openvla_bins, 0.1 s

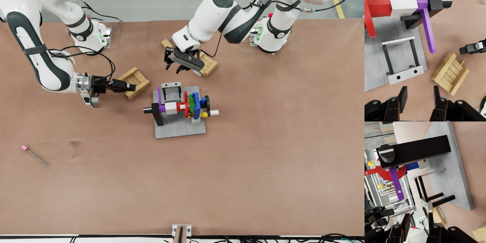R -227 -155 889, 96 4 29, -29 10 95, 32. L -41 -227 833, -45 36 82, -89 -27 -37, 45. Camera 932, -2 -34 -94

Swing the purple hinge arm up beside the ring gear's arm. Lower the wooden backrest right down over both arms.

131 131 125 123 134 124 92 120 126 131 123 132 133 128
